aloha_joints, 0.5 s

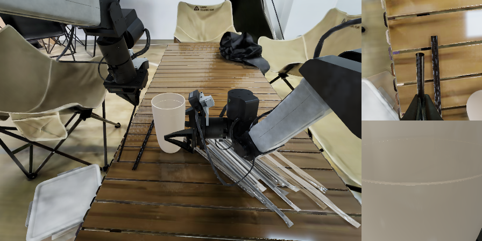R joints 30 145 80 59 -61 -4, 403 94 70, -2 100 -5, 100 1 -1, 78. L joints -13 121 105 -58 -2 -9, 468 210 111, 28 -4 -96, -6 -100 2, 4. Camera 10 16 387, 80 11 -59, 12 -99 -2
[-0.220, 2.117, 1.839, -1.004, -0.026, -0.160, 0.04, 0.526, 2.524, 1.402, 1.031, -1.056, -0.064, 0.79]

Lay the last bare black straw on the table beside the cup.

[-0.229, 2.213, 1.960, -1.072, -0.058, -0.210, 0.03, 0.526, 2.524, 1.402, 1.031, -1.056, -0.064, 0.73]
